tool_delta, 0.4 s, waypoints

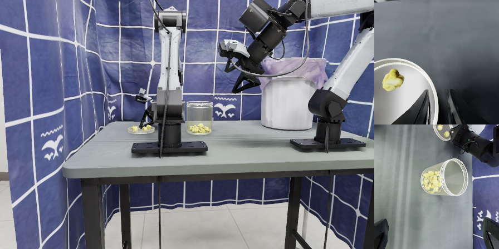R 139 5 789, -54 70 47, -13 -62 78, 98. L -175 189 986, -71 71 -3, -3 2 100, 21. Camera 204, 0 19 98, 100 -1 0

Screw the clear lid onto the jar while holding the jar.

R500500500500500500501 L500498497499499499485
